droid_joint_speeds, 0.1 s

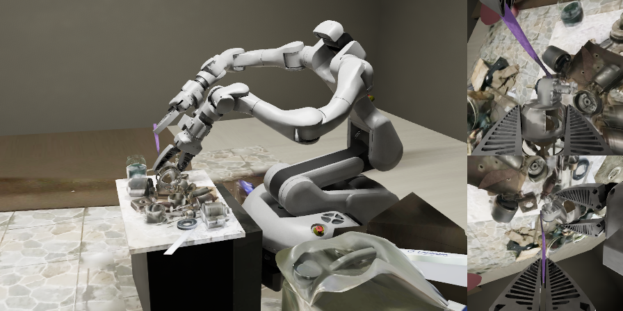R joints 27 -56 -78 -117 -55 12 52, 690 -51 284, 77 31 -56, -13 93 34, 6. L joints -7 32 58 -103 16 66 -56, 686 53 161, 56 -23 -80, -83 -26 -50, 83. Camera 1020 1686 823, -32 -88 -34, -94 34 0

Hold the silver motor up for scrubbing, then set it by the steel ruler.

[-0.14, 0.09, -0.09, 0.01, -0.19, -0.16, -0.02, 0.99, 0.00, 0.00, 0.00, 0.00, 0.00, 0.00, 0.00, 0.65]
